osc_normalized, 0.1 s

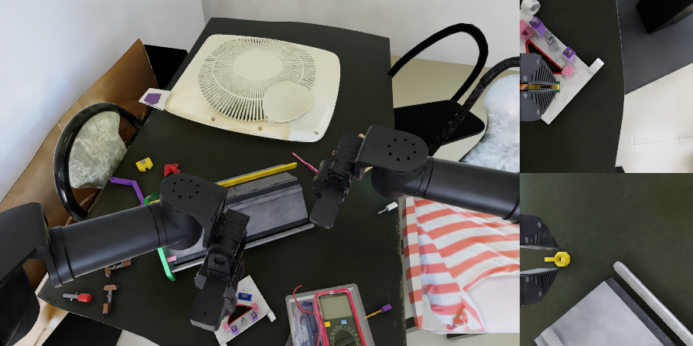R 523 -160 58, 22 -15 -96, 56 83 0, 24. L 282 146 42, -23 10 -97, 40 92 0, 5. Camera 142 78 750, 57 -8 -82, -13 -99 0

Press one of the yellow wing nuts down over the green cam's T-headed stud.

[0.000, 0.000, 0.000, 0.000, 0.000, 0.000, 0.55, -0.001, 0.000, -0.004, 0.002, -0.001, 0.112, 1.00]
